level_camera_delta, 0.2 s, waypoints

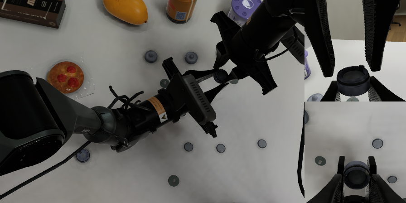R 201 575 312, -14 99 -1, 52 6 -85, 26. L 194 611 310, 85 6 53, 52 6 -85, 26. Camera 708, 10 92 39, 99 -10 0

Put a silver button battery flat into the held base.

R501494500500500500507 L500500500500500500480
